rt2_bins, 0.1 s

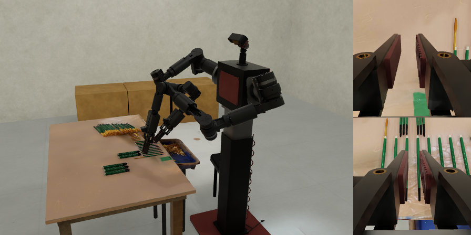R 464 -32 79, 70 0 -71, 0 -100 0, 13. L 570 111 88, 26 0 -96, -1 -100 0, 17. Camera 935 1614 840, -32 -88 -34, -94 34 0

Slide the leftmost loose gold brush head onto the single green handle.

1 128 128 128 128 128 128 217 128 128 128 128 128 128 201
